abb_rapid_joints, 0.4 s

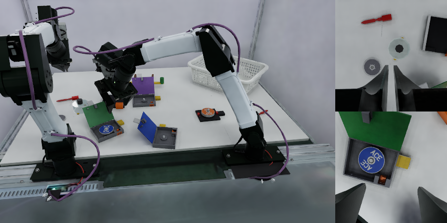R joints 68 121 104 -41 15 23, 217 154 108, 41 39 -82, 66 -75 -2, 75. L joints 7 68 63 -34 1 0, 337 347 217, 76 8 -64, 10 -99 0, 12. Camera -575 52 607, 82 -9 -56, -11 -99 0
T_ROB_R: MoveAbsJ [68.5,120.8,104.1,-40.6,14.6,22.8], vmax, fine, tool0;
T_ROB_R: g_MoveTo 74.7;
T_ROB_L: MoveAbsJ [6.7,67.6,63.2,-34.1,0.6,0.4], vmax, fine, tool0;
T_ROB_L: g_MoveTo 11.7;

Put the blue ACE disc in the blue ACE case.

T_ROB_R: MoveAbsJ [71.9,129.0,108.6,-36.4,16.8,22.7], vmax, fine, tool0;
T_ROB_R: g_MoveTo 76.1;
